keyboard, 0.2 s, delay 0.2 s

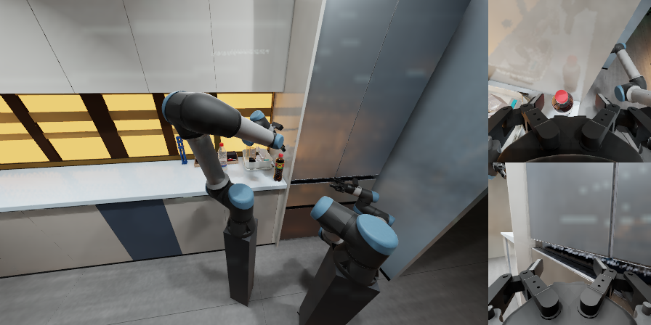R 688 692 925, -86 -9 51, 51 1 86, 85. L 241 381 885, 61 76 22, 35 -1 -94, 85. Camera 666, 0 49 87, 100 0 0

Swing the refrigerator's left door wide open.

R> w1 x1 L> x1
